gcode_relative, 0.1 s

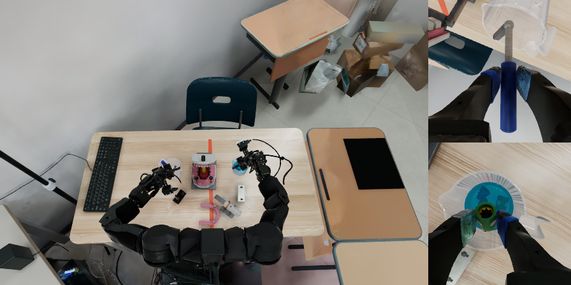R 439 -156 112, 39 21 -89, 48 -88 0, 19. L 382 199 160, 64 -14 -76, -18 93 -33, 16. Camera -113 7 1295, 49 -2 -87, -2 -100 1

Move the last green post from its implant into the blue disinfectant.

T1 G91 G1 X0.0 Y0.0 Z0.0 A0.0 B0.0 C0.0 S0.0
T2 G91 G1 X4.4 Y1.9 Z-8.4 A2.4 B0.1 C-1.6 S0.0
